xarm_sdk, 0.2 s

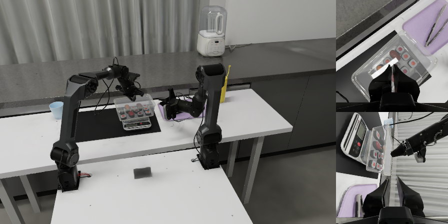R 316 -147 145, 78 60 -15, 12 10 99, 17. L 401 -9 127, 37 -25 -89, -62 -79 -4, 3. Camera -830 65 785, 84 -18 -52, -21 -98 0
right.set_servo_cartesian([316.1, -147.4, 144.6, 98.9, 0.5, 127.8])
right.set_gripper_position(149)
left.set_servo_cartesian([401.2, -9.2, 127.2, -177.4, -26.5, -39.4])
left.set_gripper_position(24)

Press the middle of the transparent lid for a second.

right.set_servo_cartesian([317.0, -148.6, 140.5, 99.9, 0.4, 127.7])
right.set_gripper_position(146)
left.set_servo_cartesian([396.1, -13.0, 143.1, -179.7, -28.0, -37.9])
left.set_gripper_position(25)
